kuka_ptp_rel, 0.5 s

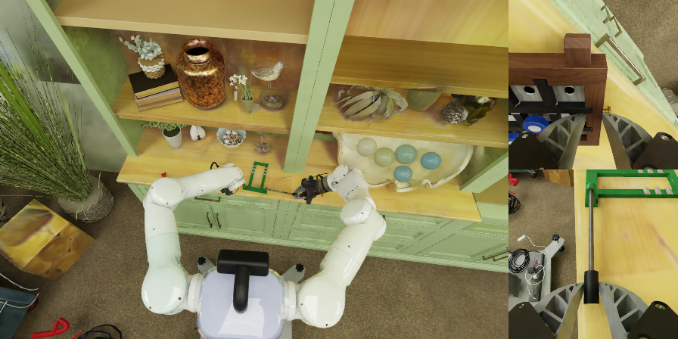R joints 3 -55 -60 -49 83 -19 59, 528 -205 36, 8 64 -76, 99 -13 -1, 13. L joints -1 -70 34 -74 13 16 -64, 566 195 26, 37 34 -87, -68 74 0, 15. Camera -100 -33 1222, 54 3 -84, 7 -100 1

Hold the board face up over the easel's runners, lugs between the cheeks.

R: GRIP(0.0)
L: PTP_REL {A1 -2.98, A2 1.15, A3 -0.62, A4 -2.21, A5 -0.63, A6 -0.68, A7 -2.09}
L: GRIP(0.0)
